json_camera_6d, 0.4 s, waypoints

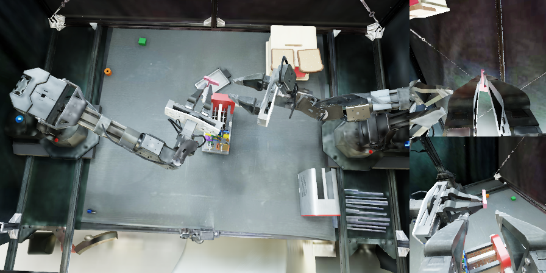R 76 -121 797, -94 -28 21, 34 -86 37, 36. L 7 -132 831, 35 -86 37, -92 -38 -1, 3. Camera 1035, -1 -26 -97
{"right": {"position": [0.076, -0.121, 0.797], "rotation": [-0.075, -0.422, -0.903, 0.339, -0.863, 0.375], "gripper": 0.036}, "left": {"position": [0.007, -0.132, 0.831], "rotation": [-0.155, 0.340, 0.928, -0.924, -0.382, -0.014], "gripper": 0.003}}

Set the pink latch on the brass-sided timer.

{"right": {"position": [0.072, -0.124, 0.801], "rotation": [-0.077, -0.426, -0.901, 0.357, -0.856, 0.374], "gripper": 0.036}, "left": {"position": [0.007, -0.132, 0.831], "rotation": [-0.153, 0.341, 0.928, -0.924, -0.381, -0.012], "gripper": 0.000}}
